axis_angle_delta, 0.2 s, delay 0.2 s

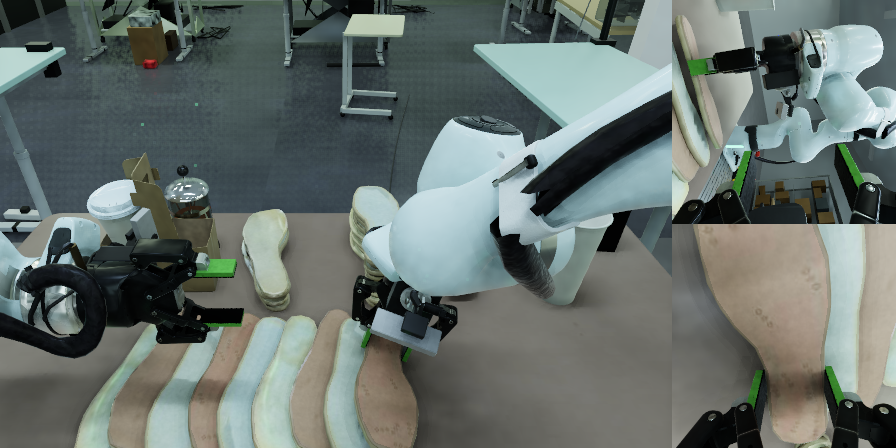R 391 -57 35, 1 24 -97, 22 95 24, 55. L 334 129 184, 0 -100 0, -4 0 100, 73. Camera -81 16 562, 83 0 -56, -1 -100 0

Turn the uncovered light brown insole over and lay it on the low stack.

right position: -0.7 2.1 5.6; rotation: 0.40 0.36 -0.84 40.3; gripper: 1.5
left position: 0.0 0.0 0.0; gripper: 7.4
